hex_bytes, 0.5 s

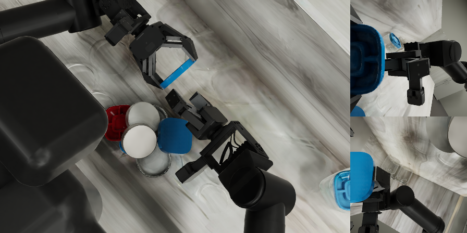R 7 1009 228, -62 19 76, -45 -88 -15, 106. L 12 1010 263, 67 20 -72, -70 49 -52, 90. Camera 1201, 0 99 17, 100 0 0

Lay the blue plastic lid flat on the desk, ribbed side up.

A3E79C768AAF8859030036EB8697946AF5AC8194CC
